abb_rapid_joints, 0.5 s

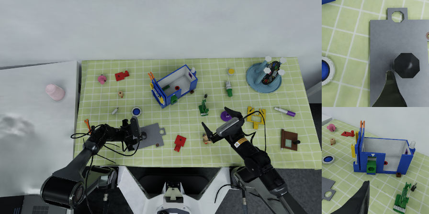R joints 28 35 -21 15 12 -21, 215 -173 236, 80 46 -40, 53 -85 8, 100. L joints -11 71 -24 -46 40 96, 180 159 75, 13 -48 -87, -97 -26 0, 45. Camera -4 -1 999, 33 5 -94, 0 -100 -6
T_ROB_R: MoveAbsJ [28.2,35.5,-21.0,15.2,12.4,-21.3], vmax, fine, tool0;
T_ROB_R: g_MoveTo 100.4;
T_ROB_L: MoveAbsJ [-11.2,71.4,-24.5,-45.7,40.0,96.3], vmax, fine, tool0;
T_ROB_L: g_MoveTo 44.9;

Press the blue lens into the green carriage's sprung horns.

T_ROB_L: MoveAbsJ [-10.9,70.5,-24.6,-45.7,40.7,95.7], vmax, fine, tool0;
T_ROB_L: g_MoveTo 45.2;
